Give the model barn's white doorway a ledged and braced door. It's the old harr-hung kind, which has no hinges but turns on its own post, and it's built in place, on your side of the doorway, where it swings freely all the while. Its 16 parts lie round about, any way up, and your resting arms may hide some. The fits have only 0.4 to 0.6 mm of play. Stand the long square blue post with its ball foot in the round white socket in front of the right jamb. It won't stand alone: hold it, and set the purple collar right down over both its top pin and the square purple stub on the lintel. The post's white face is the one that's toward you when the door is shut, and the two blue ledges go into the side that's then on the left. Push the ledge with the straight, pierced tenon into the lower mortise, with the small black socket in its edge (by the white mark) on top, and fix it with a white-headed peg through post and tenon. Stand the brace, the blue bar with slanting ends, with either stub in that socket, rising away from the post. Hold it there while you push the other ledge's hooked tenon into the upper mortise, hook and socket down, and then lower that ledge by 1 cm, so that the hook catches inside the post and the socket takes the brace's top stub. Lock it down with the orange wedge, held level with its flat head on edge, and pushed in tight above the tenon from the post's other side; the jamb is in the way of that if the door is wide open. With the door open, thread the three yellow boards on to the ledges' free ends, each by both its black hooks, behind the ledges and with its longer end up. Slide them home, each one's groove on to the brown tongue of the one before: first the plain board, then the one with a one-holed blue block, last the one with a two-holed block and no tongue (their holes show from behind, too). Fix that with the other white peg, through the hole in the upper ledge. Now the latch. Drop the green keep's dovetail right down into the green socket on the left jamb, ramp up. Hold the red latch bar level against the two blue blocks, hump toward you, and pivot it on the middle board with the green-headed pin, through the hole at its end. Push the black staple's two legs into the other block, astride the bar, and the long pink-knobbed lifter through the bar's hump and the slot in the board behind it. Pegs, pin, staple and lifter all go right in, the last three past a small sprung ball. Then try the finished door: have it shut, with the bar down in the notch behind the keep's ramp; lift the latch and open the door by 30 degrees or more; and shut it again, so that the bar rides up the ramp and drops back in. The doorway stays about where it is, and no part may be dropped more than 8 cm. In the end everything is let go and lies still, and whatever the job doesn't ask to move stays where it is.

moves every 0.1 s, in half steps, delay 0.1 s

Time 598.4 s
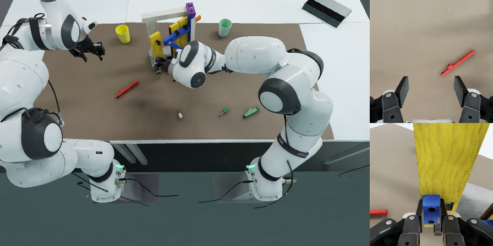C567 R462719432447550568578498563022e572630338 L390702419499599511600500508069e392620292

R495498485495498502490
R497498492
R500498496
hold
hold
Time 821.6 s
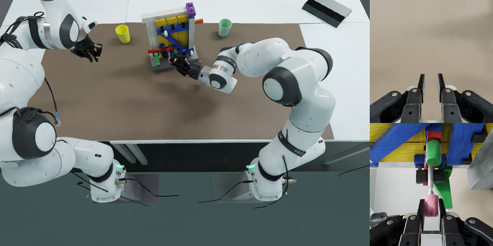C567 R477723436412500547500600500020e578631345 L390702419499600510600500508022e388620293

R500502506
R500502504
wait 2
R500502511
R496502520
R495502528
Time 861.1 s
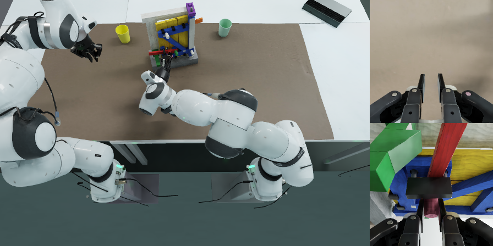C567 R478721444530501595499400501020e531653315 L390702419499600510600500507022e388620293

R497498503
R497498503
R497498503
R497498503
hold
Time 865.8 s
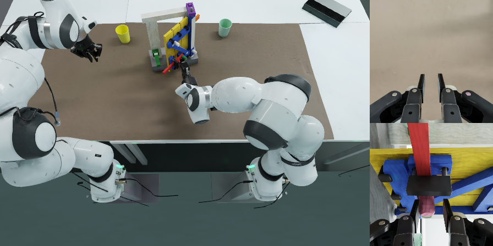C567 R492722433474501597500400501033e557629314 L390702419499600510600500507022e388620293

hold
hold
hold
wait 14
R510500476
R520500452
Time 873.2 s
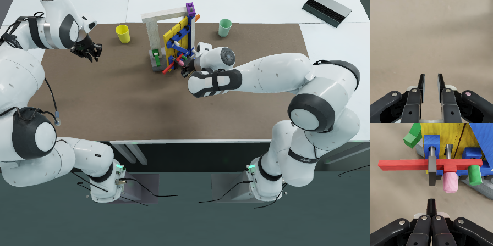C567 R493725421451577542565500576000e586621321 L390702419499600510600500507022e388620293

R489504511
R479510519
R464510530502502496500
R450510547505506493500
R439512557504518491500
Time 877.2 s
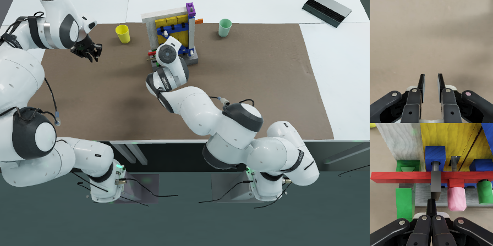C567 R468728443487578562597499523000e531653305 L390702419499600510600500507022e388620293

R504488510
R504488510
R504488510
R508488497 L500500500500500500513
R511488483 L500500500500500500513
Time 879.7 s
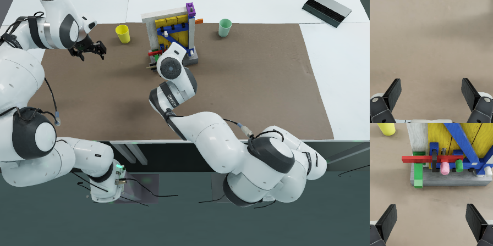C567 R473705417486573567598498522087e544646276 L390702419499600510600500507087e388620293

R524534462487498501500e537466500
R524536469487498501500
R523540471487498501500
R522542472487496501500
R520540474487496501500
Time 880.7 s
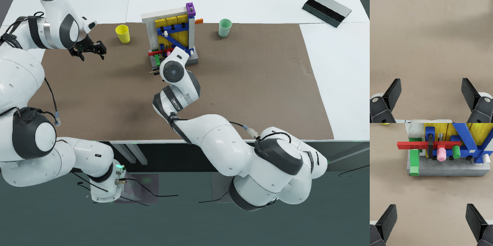C567 R476709412487576563598499522087e547644275 L390702419499600510600500507087e388620293

R497498503
R496494505
R496494505
R496494505
R496494505
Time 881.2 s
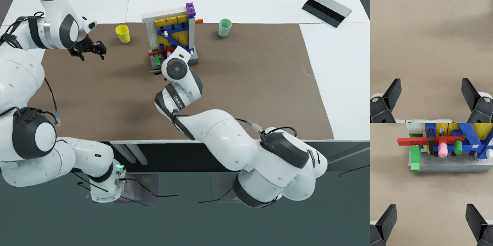C567 R476710412485578561597502522087e549641277 L390702419499600510600500507087e388620293

R497494503
R497496503
R498496504
R500498504
R502500505
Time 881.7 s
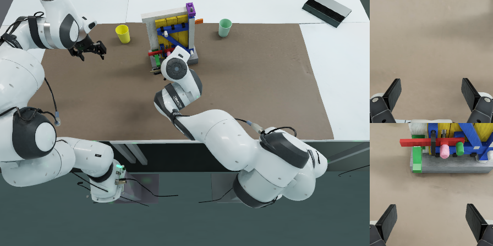C567 R475709412484577561597501523087e549641276 L390702419499600510600500507087e388620293

R505500504
R505502504
R505502504
R503502503
hold
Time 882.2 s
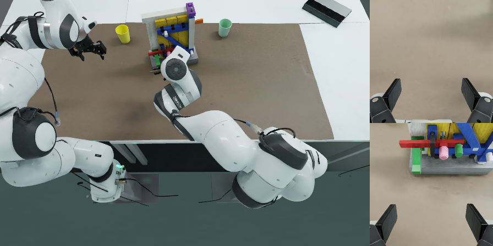C567 R476709413485577563597500523087e549642276 L390702419499600510600500507087e388620293

hold
hold
R496500498
R496500498
hold
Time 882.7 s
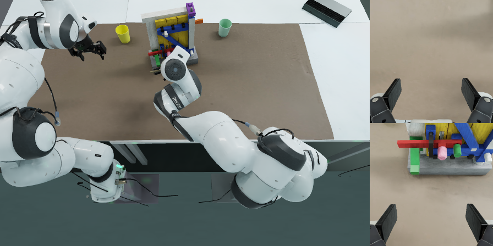C567 R476709413486577563597499523087e548642276 L390702419499600510600500507087e388620293

hold
hold
hold
hold
hold
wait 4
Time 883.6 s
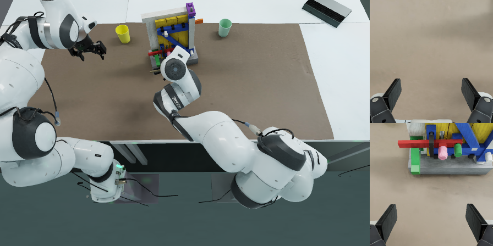C567 R476709413486577562597500522087e548642276 L390702419499600510600500507087e388620293

hold
hold
hold
hold
hold
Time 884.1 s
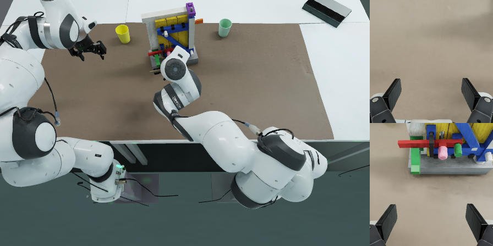C567 R476709413486577562597500522087e548642276 L390702419499600510600500507087e388620293

done
